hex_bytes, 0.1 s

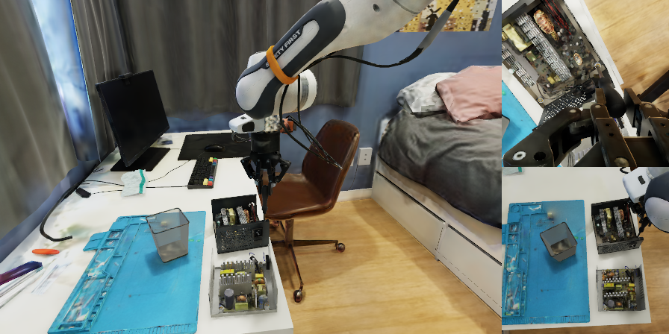R 32 365 683, 0 100 -5, 93 -2 -37, 20. Camera 535, -1 40 92, 100 2 0

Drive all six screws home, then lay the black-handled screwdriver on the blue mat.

7F48127FF7FA8038F3FF1
